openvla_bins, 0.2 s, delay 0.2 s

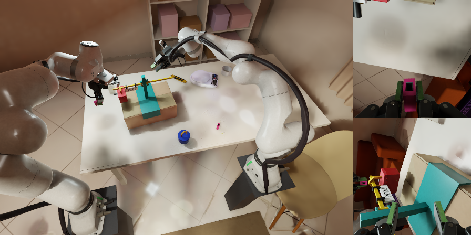R -141 -319 1233, -80 57 21, 34 13 93, 50. L -427 -88 1053, -18 65 74, 47 72 -51, 17. Camera 1084, 0 -59 -81

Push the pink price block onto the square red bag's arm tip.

128 128 128 128 128 128 150 130 117 136 127 132 135 1
